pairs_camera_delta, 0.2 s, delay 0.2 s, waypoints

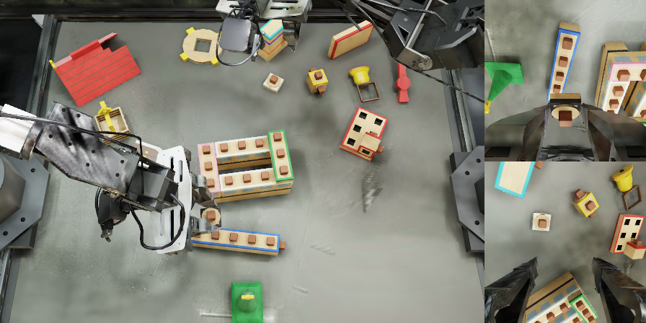R 62 -207 835, 27 50 82, 90 18 -41, 53. L -49 86 731, 39 34 85, -9 -91 41, 30. Camera 839, 0 -38 -92

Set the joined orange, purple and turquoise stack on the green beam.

R: position x=-5 y=-23 z=+9 rotation rx=+10.9 ry=+3.3 rz=+4.9 grip=+1 | L: position x=-22 y=+7 z=+25 rotation rx=+1.4 ry=+5.1 rz=+8.4 grip=-30
